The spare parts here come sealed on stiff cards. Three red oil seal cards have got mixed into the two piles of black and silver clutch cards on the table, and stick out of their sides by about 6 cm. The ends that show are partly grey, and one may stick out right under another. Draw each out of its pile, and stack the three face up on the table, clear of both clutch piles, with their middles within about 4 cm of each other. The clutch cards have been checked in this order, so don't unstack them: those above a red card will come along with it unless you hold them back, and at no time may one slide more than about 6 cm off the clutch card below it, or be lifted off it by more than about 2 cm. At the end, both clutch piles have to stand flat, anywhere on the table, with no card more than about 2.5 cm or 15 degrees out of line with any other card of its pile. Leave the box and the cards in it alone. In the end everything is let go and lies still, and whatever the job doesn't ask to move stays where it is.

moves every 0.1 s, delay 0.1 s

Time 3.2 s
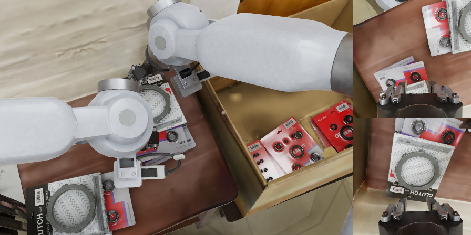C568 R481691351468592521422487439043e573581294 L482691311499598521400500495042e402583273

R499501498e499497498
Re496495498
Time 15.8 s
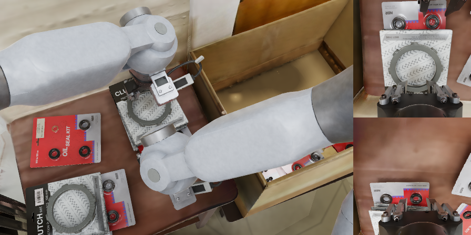C568 R488710314483593533412501453042e566578293 L482706347488598514412496453041e425590289

R497508502 L500504501
R497506503 L500504501e493514504
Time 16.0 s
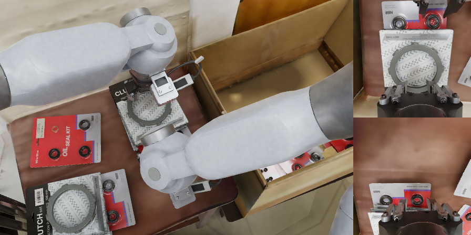C568 R488712314483593533412501453042e566581295 L482707347488598514412496453041e425591290

R498505503 L500505501e491516505
R499504503e505512507 L501507500
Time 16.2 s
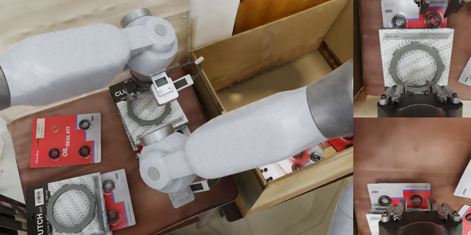C568 R487713314483593533412500453042e566583296 L481707348488598514412496454041e424593290

R500502502e508513507 L501507499
L501507498
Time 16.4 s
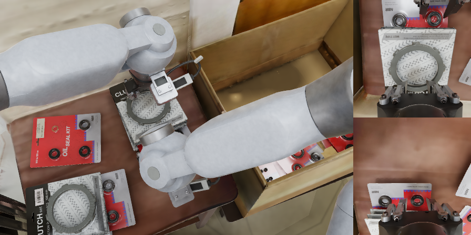C568 R488714315483593533412501453042e567584297 L481707349488598514412496453041e423595291

L500506498e497509503
L500506498e497509503
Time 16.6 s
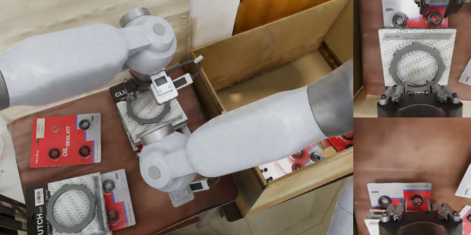C568 R487714315483593533412500453042e568586298 L481707349488598515412496453041e422595291

L501506498
L500506498
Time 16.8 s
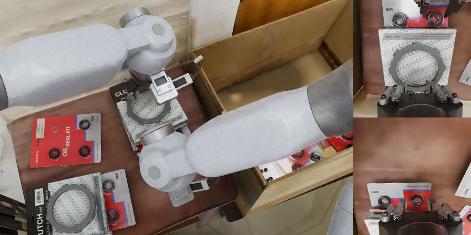C568 R487714315483593533412500453042e568586298 L481707349488598515412496453041e421596291

L500506497
L500506497
L500506498
L500506497
L500506497
L500506498
L500506498
L500506497
L500506497
R500501500500501500460 L500506497
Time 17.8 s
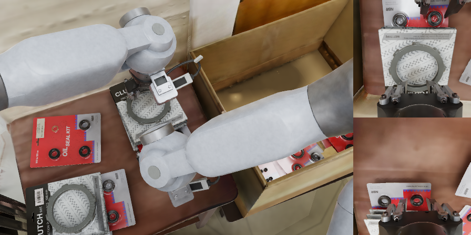C568 R487714315483593533412500453042e568586298 L481707349488598515412496453041e421596291

R499502501500501500460 L500506497
R499502500500500500470 L500506498
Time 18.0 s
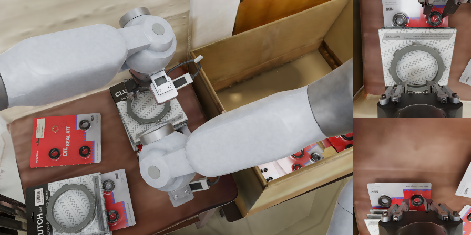C568 R487714315483593533411500454029e568586298 L481707349488598515412496453041e421596291

R500501500500500500473e503505502 L500506497
R500500500500500500473e505505502 L500506497
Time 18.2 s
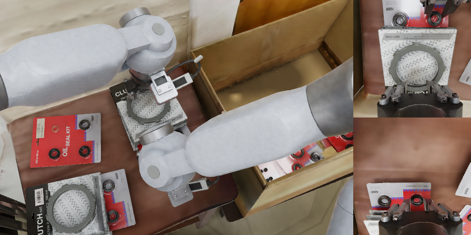C568 R487714315483593533411500454028e568586298 L481707349488598515412496453041e421596291

R500499499500500500473 L500506497
R501497498 L500506497
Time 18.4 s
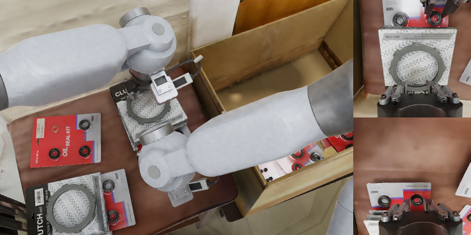C568 R487714315483593533411500454028e569587299 L481707349488598515412496453041e421596291

R501496497 L500506497
R505496490 L500506497
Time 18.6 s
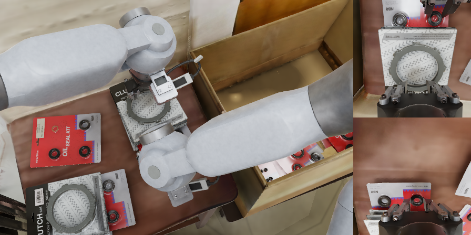C568 R487714315483593534411500454028e569587298 L481707349488598515412496453041e421596291

R509497482e511501498 L500506497
R516500470e512501497 L500506497
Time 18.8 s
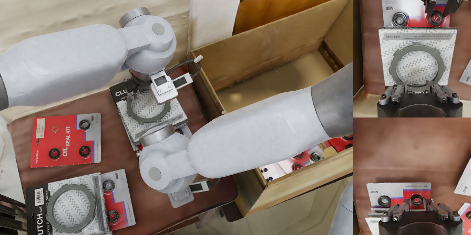C568 R488712315483592535411501454028e570586298 L481707349488598515412497453041e421597291

R518502462 L500506497
R519496459493499497490 L499505497
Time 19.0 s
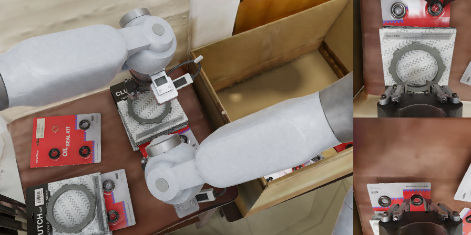C568 R491712309483592535411501455028e572586297 L482708349489598515412497453041e421597291

R519490461490500495490 L499504497
R516483468489500495490 L499504498
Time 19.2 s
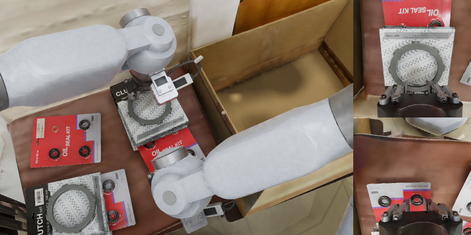C568 R495712300486595528411500455028e575585296 L482708349489598514412497453041e421597291

R516483468488499494490e510482483 L499504498
R513486474491499495490e506483485 L499504498
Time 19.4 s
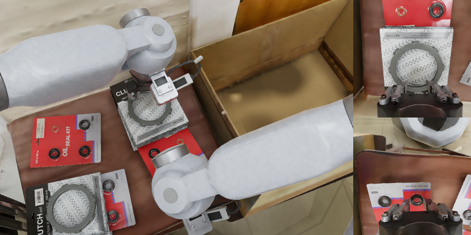C568 R499708293490598519411500454028e577583293 L482708349489598514412497453041e421597291

R511490480495500497490 L499504498
R507495487 L499504498
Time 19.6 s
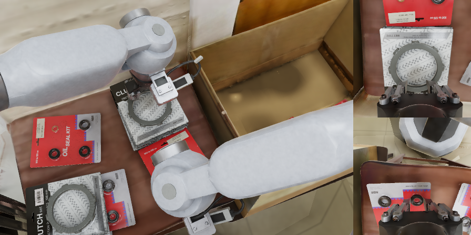C568 R501706288493599514411500454028e578579290 L482708349489598514412497453041e421597291

R502498495 L499504498
L499504498
